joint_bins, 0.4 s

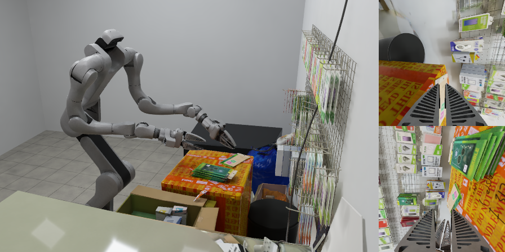R joints -78 2 -19 -115 79 -3 -13, 526 7 106, 92 32 -25, -23 -8 -97, 38. L joints 48 1 -20 -88 -92 44 27, 658 194 41, 82 -37 -43, 40 -16 90, 12. Camera 1057 -1673 855, -32 88 -34, 94 34 0

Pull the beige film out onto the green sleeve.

128 128 128 128 128 128 128 84 148 124 113 80 91 139 170 85
